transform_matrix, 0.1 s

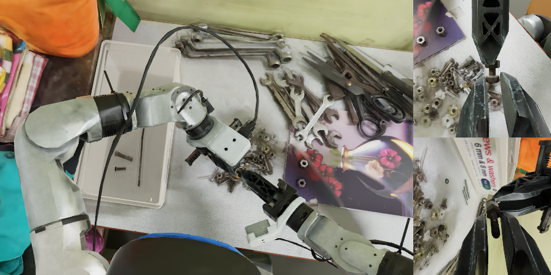R 199 -62 124, 53 79 -31, 17 25 95, 11. L 212 -36 124, -40 -60 -69, -84 55 1, 10. Camera 98 -2 722, 26 4 -96, 14 -99 0
right matrix: -0.829 0.172 0.533 0.199 0.560 0.254 0.789 -0.062 0.000 0.952 -0.307 0.124; gripper: 0.011
left matrix: -0.369 -0.837 -0.404 0.212 -0.581 0.547 -0.603 -0.036 0.725 0.012 -0.688 0.124; gripper: 0.010

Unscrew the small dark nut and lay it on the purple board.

right matrix: -0.828 0.173 0.533 0.198 0.560 0.255 0.788 -0.063 0.000 0.951 -0.308 0.124; gripper: 0.000
left matrix: -0.364 -0.843 -0.396 0.213 -0.590 0.537 -0.603 -0.036 0.721 0.014 -0.693 0.123; gripper: 0.000
